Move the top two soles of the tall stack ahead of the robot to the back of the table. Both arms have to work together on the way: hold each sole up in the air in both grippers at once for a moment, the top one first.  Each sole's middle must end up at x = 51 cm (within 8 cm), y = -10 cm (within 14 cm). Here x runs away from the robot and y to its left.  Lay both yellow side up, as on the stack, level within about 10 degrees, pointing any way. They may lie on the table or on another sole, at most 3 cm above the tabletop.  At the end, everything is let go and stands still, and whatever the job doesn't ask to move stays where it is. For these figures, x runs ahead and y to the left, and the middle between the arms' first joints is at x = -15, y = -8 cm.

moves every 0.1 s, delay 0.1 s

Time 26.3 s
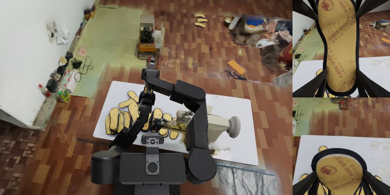C560 R513735430501584554599505491066e574696371 L511750410512534593599508485049e457779327

L500501500500500501520
L500500500500500500514
L502497499
L503497499
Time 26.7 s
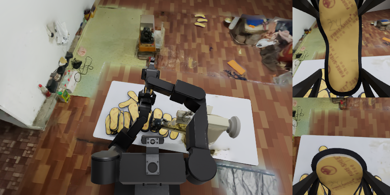C560 R513735430501584554599505491066e574696371 L510751410511535593598509485067e456779327

L503497499
L502498499
L502498499
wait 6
L500500500500500500474
L500500500500500500474
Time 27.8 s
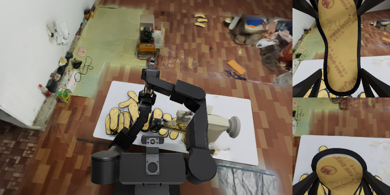C560 R513735430501584554599505491066e574696371 L510750410511535593599508485056e456779327

L500500500500500500485
L499500500500499500492
L499500500500499500493
L500500500500500500493
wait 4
R500500500500500500514
